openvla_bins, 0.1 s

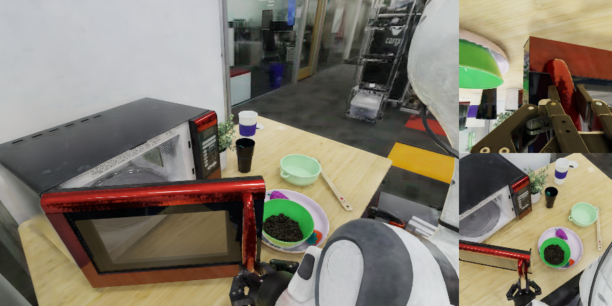R 40 231 445, -30 12 94, -92 22 -33, 25. Camera 554, 0 -85 -53

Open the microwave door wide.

126 133 120 128 130 130 0
